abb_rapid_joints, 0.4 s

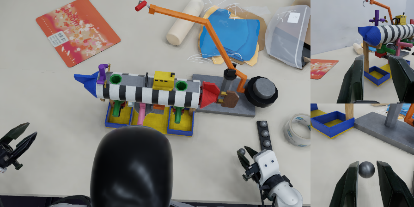R joints 16 -42 -13 3 38 -13 44, 239 -254 54, 84 48 -27, 51 -86 6, 19. L joints 8 47 40 7 -61 0 -78, 224 275 190, 69 -69 21, -70 -71 0, 28. Camera -101 -28 893, 50 1 -87, 3 -100 0
T_ROB_R: MoveAbsJ [16.2,-42.1,-13.1,2.8,37.6,-13.1,44.0], vmax, fine, tool0;
T_ROB_R: g_MoveTo 19.5;
T_ROB_L: MoveAbsJ [8.4,47.1,39.7,6.7,-60.8,0.1,-77.5], vmax, fine, tool0;
T_ROB_L: g_MoveTo 27.6;

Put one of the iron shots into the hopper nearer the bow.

T_ROB_R: MoveAbsJ [16.3,-33.2,-5.8,-4.8,26.1,-23.2,38.7], vmax, fine, tool0;
T_ROB_R: g_MoveTo 15.2;
T_ROB_L: g_MoveTo 27.9;
